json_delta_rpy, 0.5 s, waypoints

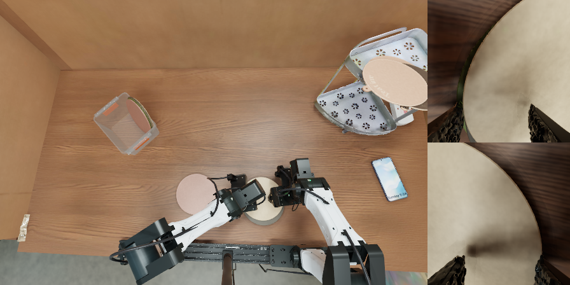R 198 -190 27, -6 28 -96, 16 -94 -29, 52. L 178 -73 28, 5 -30 -95, 17 -94 30, 49. Camera 152 -10 945, 27 7 -96, 3 -100 -6

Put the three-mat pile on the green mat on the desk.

{"right": {"position": {"x": 2.8, "y": -0.1, "z": 4.6}, "rotation": {"roll": 2.0, "pitch": -1.0, "yaw": 0.9}, "grip": 0.55}, "left": {"position": {"x": -1.4, "y": 5.6, "z": 2.9}, "rotation": {"roll": -0.2, "pitch": -0.4, "yaw": 0.5}, "grip": 0.52}}
